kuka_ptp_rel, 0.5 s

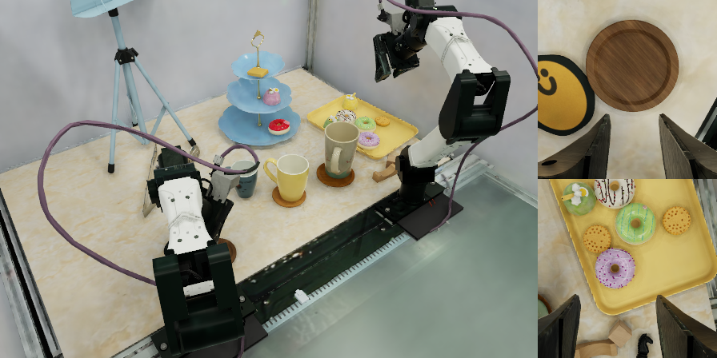R joints -31 54 66 -57 -12 -12, 228 -406 244, 68 -18 -71, -25 -97 0, 52. L joints -20 43 34 -58 23 43, 132 213 86, 21 -50 -84, -93 -38 0, 33. Camera -439 467 797, 61 -44 -66, -59 -81 0

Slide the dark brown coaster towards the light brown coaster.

L: PTP_REL {A1 -0.37, A2 0.42, A3 -1.54, A4 2.13, A5 -0.15, A6 -0.39}
L: GRIP(34.1)
